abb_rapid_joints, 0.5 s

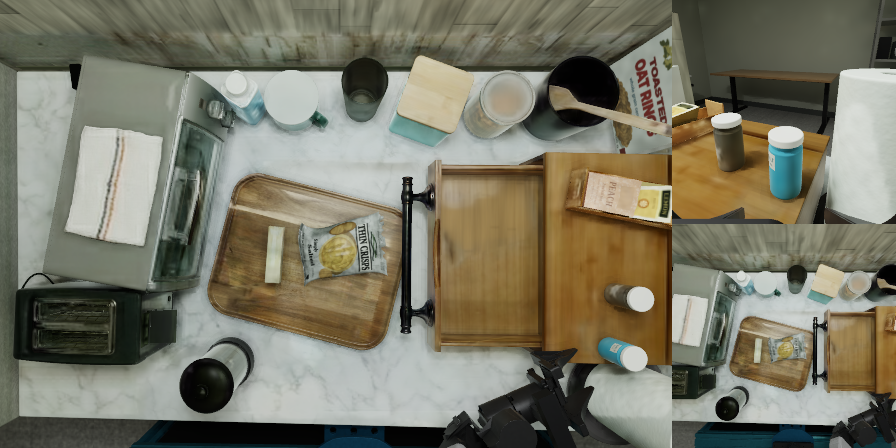R joints -47 97 43 54 19 0, 285 -388 182, 40 -92 0, -92 -40 0, 70. Camera 510 38 1059, 4 1 -100, 1 -100 -1
MoveAbsJ [-47.1,97.0,42.8,54.3,19.2,0.2], vmax, fine, tool0;
g_MoveTo 69.9;

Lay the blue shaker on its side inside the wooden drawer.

MoveAbsJ [-47.8,98.1,44.4,55.8,17.9,-0.6], vmax, fine, tool0;
g_MoveTo 70.8;
